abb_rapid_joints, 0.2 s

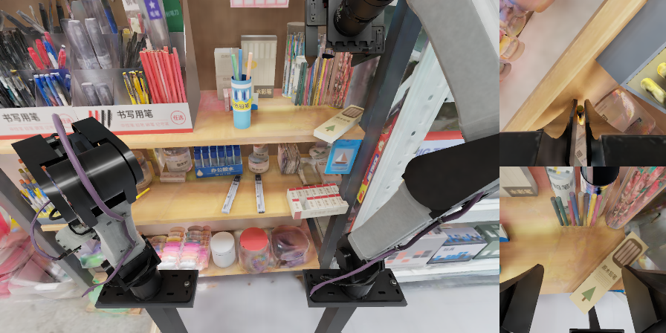R joints 20 76 117 -76 16 11, 275 -173 421, 84 1 -55, 1 -100 0, 87. L joints 49 72 13 8 8 -97, 221 393 13, 52 37 -77, 42 67 61, 8. Camera -252 -4 561, 78 1 -63, 0 -100 -1
T_ROB_R: MoveAbsJ [19.5,76.0,117.1,-75.8,16.1,10.8], vmax, fine, tool0;
T_ROB_R: g_MoveTo 87.0;
T_ROB_L: MoveAbsJ [48.9,72.3,12.9,8.2,8.4,-97.4], vmax, fine, tool0;
T_ROB_L: g_MoveTo 7.8;

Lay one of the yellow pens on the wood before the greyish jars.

T_ROB_L: MoveAbsJ [48.8,72.5,12.8,7.7,8.2,-97.4], vmax, fine, tool0;
T_ROB_L: g_MoveTo 1.1;
